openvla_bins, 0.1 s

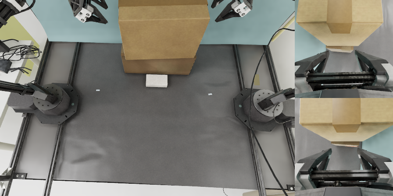R 253 -317 642, -58 35 73, -6 -92 39, 65. L -156 -306 631, 65 23 72, 7 93 -36, 64. Camera 806, 0 -37 -93

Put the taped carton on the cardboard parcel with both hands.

128 128 127 128 128 128 255 128 128 127 128 128 128 255
